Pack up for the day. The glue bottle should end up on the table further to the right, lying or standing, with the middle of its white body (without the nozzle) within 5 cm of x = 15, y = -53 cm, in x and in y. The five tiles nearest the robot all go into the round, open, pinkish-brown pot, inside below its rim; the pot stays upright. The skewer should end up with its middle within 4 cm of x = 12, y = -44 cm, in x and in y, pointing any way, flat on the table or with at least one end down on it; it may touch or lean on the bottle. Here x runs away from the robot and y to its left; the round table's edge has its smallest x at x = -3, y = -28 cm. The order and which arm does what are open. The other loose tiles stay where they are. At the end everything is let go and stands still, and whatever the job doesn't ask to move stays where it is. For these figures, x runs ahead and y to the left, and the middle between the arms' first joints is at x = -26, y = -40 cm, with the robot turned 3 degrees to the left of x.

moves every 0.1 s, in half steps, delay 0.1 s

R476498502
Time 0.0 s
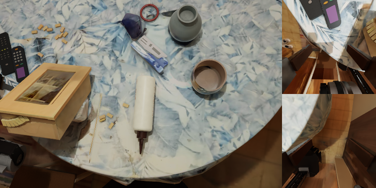C579 R609667255500598521599502490074e630667206 L375663289501600499600499495074e371657244

R450496503502500500500
R414494508508498499500
R388494510510498499500e436502537
R378492510512496497500e431498539
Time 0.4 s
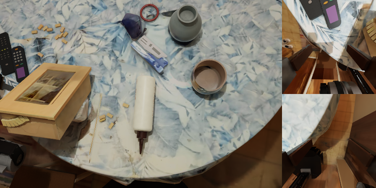C579 R592666257501597526600502490074e621667211 L375663289501600499600499495074e371657244

R376490511514496497500
R428494505508498499500e443502518 Le500500500
R428496505506498500500
R390494510512498497500
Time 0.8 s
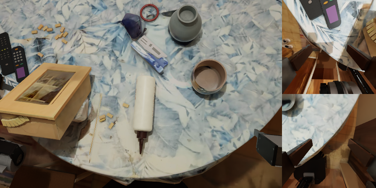C579 R569665259502594534600501492074e603667217 L375663289501600499600499495074e371657244

R372490511512496497500
R374490509510496499500
R374492509506498500500
R374492509504498500500e413474522
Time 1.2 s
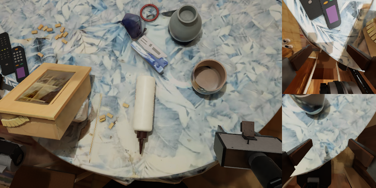C579 R545663261503592540600500493074e587664221 L375663289501600499600499495074e371657244

R372490509e413470520
R374490509
R372492507
R374492507
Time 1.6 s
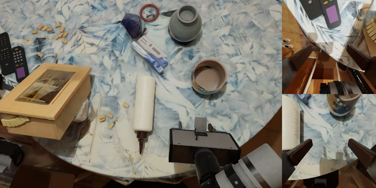C579 R518661263502591541600500494074e567658223 L375663289501600499600499495074e371657244

R376492507
R376492507
R390498506
R408504504e455454513
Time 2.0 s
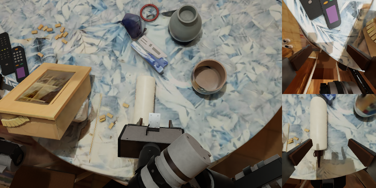C579 R490661265502591541600501494074e550650223 L375663289501600499600499495074e371657244

R442512502e486466523
R472516504
R488512501
hold
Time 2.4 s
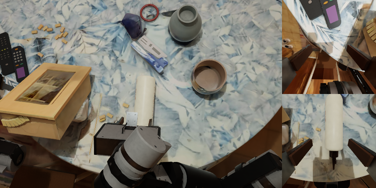C579 R484663265502591541600500494074e547646225 L375663289501600499600499495074e371657244

hold
hold
R513508517498500504500
R526516534499500508500
R527532540501502512500
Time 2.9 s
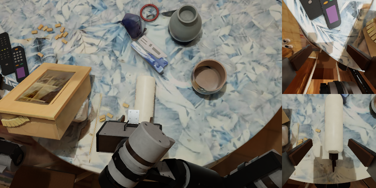C579 R486664269499591541600503494074e551648225 L375663289501600499600499495074e371657244

R521546541501502514500
R510558533499500508500
R502564528
R499552520
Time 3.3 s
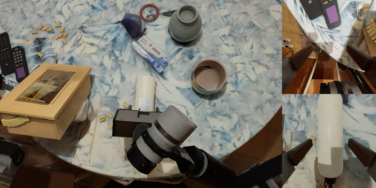C579 R488676277493591541599510494074e558654224 L375663289501600499600499495074e371657244

R499538514
R500520506500500500460
R502506500500500500460e508500505
R500502500500500500460e506498506
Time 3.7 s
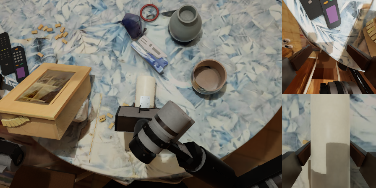C579 R488680279493591541599510494055e559656223 L375663289501600499600499495074e371657244

R500500502500500500460
R500500500500500500460
R500502500500500500460
hold
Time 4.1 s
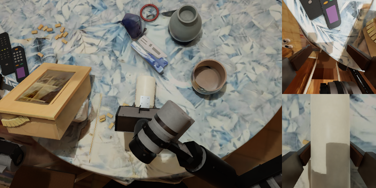C579 R488680279493591541599510494054e560656223 L375663289501600499600499495074e371657244

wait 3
R508482497
R514464493
R545464481
R576472467
R591486460
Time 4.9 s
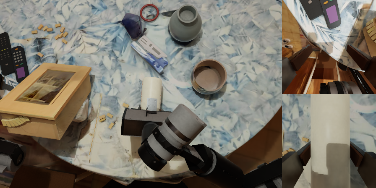C579 R500673273493591541599510494054e568658224 L375663289501600499600499495074e371657244

R595494457
R597500457
R597504457
R589512460
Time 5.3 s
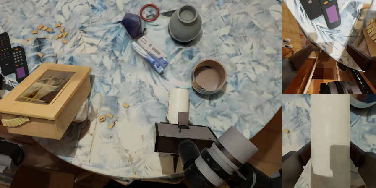C579 R521674263493591541599510494054e582665220 L375663289501600499600499495074e371657244

R580518464
R554524476
R531528486
R514522493
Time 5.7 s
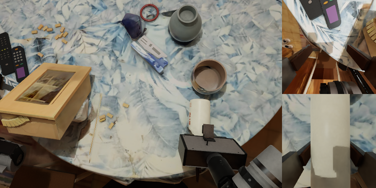C579 R530678259493591541599510494054e591669216 L375663289501600499600499495074e371657244

R504516498
R500510500
R500506500
R500502500500500500520
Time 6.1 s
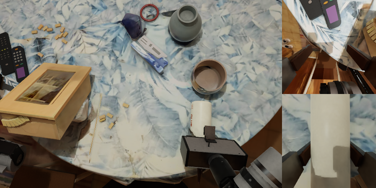C579 R531680259493591541599510494058e593671213 L375663289501600499600499495074e371657244

R500500500500500500520
R500500500500500500513
hold
hold
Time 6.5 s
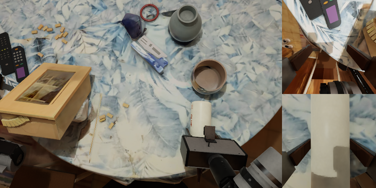C579 R531680259493591541599510494074e592670215 L375663289501600499600499495074e371657244

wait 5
R500474500
R502448500
R483434509500492500500
R465432516498484498500
R434454527493464492460
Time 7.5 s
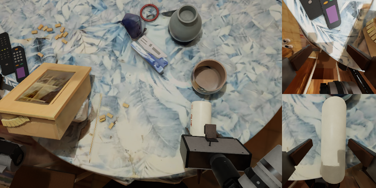C579 R528668260492592539600509499074e586664222 L375663289501600499600499495074e371657244

R406478535491446489460
R406498533489438487471
R412510530489436485485
R418514528489436485494e450458526
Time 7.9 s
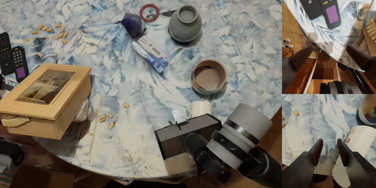C579 R506667268486596524587500550025e575651232 L375663289501600499600499495074e371657244

R420514528489436485500e443456520
R414516528487436487500
R412516530487436487500
R414516530491444487500
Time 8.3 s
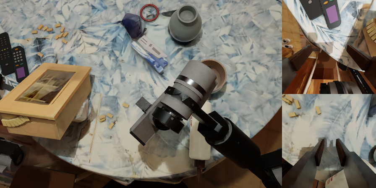C579 R487671274488599509553499585024e561639236 L375663289501600499600499495074e371657244

R412514530491450489500e406432501
R435510521493466492500e413458484
R455506509496484496500
R478504506498494498500
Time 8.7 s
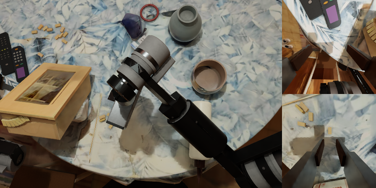C579 R475674279491600503533500594024e549631236 L375663289501600499600499495074e371657244

R494500500
hold
hold
R494520504
R488540507
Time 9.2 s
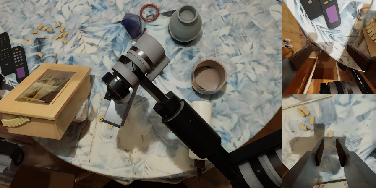C579 R474675279491600503533500594024e547630236 L375663289501600499600499495074e371657244

R490540505
R494534502500498498500
R498524500
R500514500
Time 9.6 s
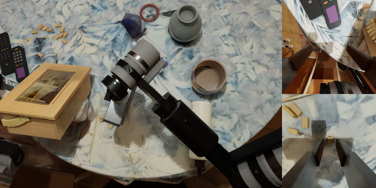C579 R473683280492600503532500595024e548631236 L375663289501600499600499495074e371657244

R500508500
R500506500
R500504500500502500476
R500502500500502500476
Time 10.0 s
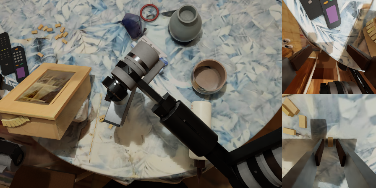C579 R473684280492600503532500595009e548631236 L375663289501600499600499495074e371657244

R500500500500500500492
R500500500500500500492
R500500500500500500492
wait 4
R508478501
R516456505
R553444518500500498492
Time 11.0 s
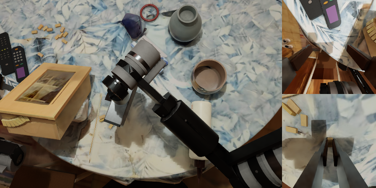C579 R475679280492600503532500595009e550631237 L375663289501600499600499495074e371657244

R590440528
R611450536500500498492
R619460540498500496492
R621464542498502494492
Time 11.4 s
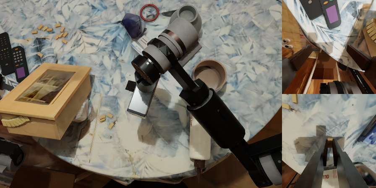C579 R497668287495600501532500595009e561631241 L375663289501600499600499495074e371657244

R621464542500502494492
R621466542500500496492
R621466542498500496492
R607474537
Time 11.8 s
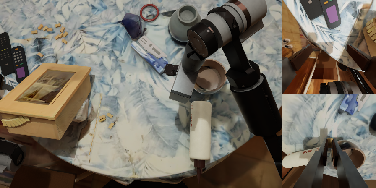C579 R524661296499600500532500595009e572631244 L375663289501600499600499495074e371657244

R592480530500502498492
R564496520
R533512512
R514510505e498510494
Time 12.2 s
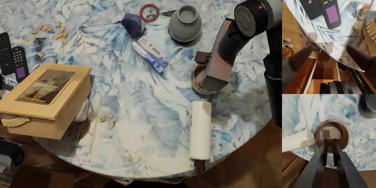C579 R537660300500600500533500594009e579632245 L375663289501600499600499495074e371657244

R504504500e490506495
hold
hold
hold
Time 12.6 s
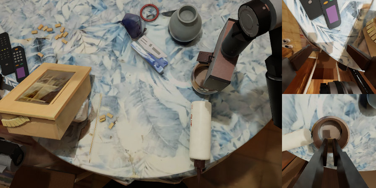C579 R538661300500600500533500594009e578634244 L375663289501600499600499495074e371657244

R492522505
R483544509
R484568505
R490582503
R496566498
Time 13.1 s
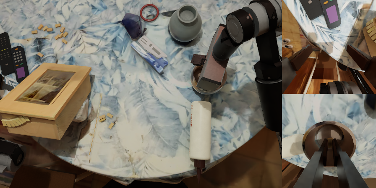C579 R535673302500600501533500594009e577638242 L375663289501600499600499495074e371657244

R500544498e485522483
R500522500498500498514e485512489
R498506496498500500510
hold
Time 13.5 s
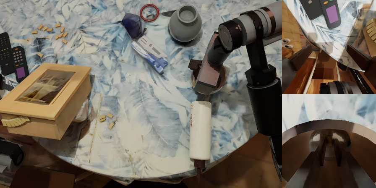C579 R535679302500600500533500595020e575642239 L375663289501600499600499495074e371657244

hold
hold
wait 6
R498474500
R498448500
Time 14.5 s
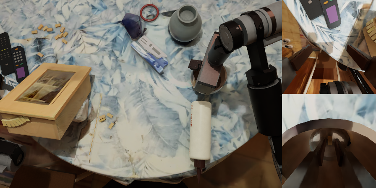C579 R535677301500600499533501595018e575640240 L375663289501600499600499495074e371657244

R486422495
R475406488502504502500
R448428474502508504514
R425454461502510504514
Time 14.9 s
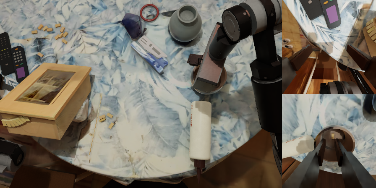C579 R527660297499600500537500593030e568635241 L375663289501600499600499495074e371657244

R406488448504514504505
R394514439504516506500e423530455
R387526434503518508500e422534447
R387528436503520508500
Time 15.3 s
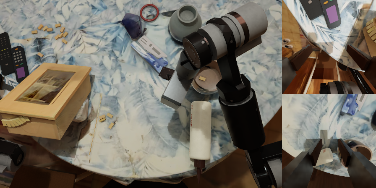C579 R507661286495600503548500588032e556637235 L375663289501600499600499495074e371657244

R389530436504518506500
R391530435504520506500
R391528433503518508500
R393528435504516506500
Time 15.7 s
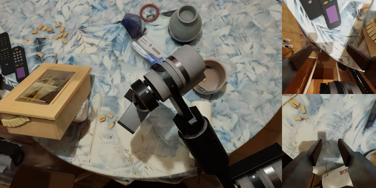C579 R480668270490599508562501578032e547639229 L375663289501600499600499495074e371657244

R408526446504514504500
R421524453502510502500
R446516470
R471510484504502502500
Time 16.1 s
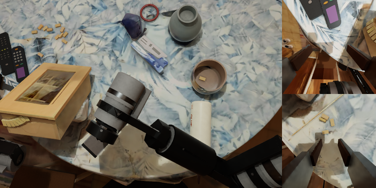C579 R465673261487599510567501574032e548634234 L375663289501600499600499495074e371657244

R485504491
hold
hold
hold
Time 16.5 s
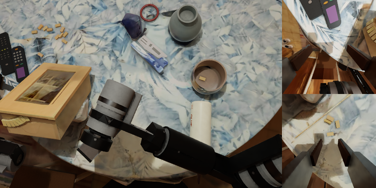C579 R463674261486598512568501574032e549634235 L375663289501600499600499495074e371657244

hold
R494520506504502504500
R487542513509502507500
R491544509506502506500e500550470
R494536504504502504500e494546466
R494524498
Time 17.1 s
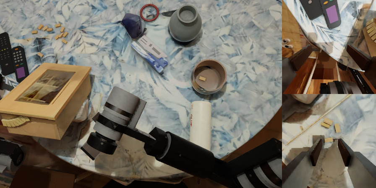C579 R461681263482597516569500573032e550639232 L375663289501600499600499495074e371657244

R498516500
R498510502
R498506500e491514483
R500504500500498500467e491514485
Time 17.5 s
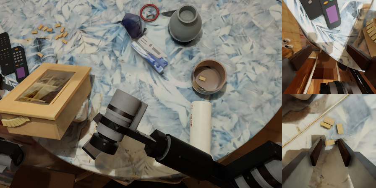C579 R461683263482597517569500573026e549642229 L375663289501600499600499495074e371657244

R498502498500500500467
R500500500500500500481
R500500498500500500481
R500500500500500500481
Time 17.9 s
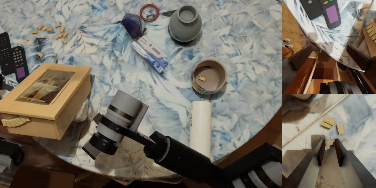C579 R461683263482597516569500573019e549642229 L375663289501600499600499495074e371657244

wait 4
R508480499
R516460497
R549450515498500498490
R580448532
R597456545496500494490e548500523
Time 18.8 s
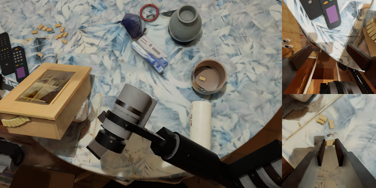C579 R474673267484598514568500573019e555641233 L375663289501600499600499495074e371657244

R608466551493500492490e545500519
R608470551492502495490
R610472554493502492490
R610472554493500490490
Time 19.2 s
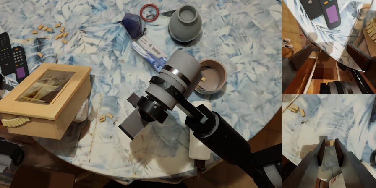C579 R498666278490599509568500573019e566638239 L375663289501600499600499495074e371657244

R610472554491500491490e546482523
R610472554491502493490e541484519
R608472551493502492490
R610480553493500492490
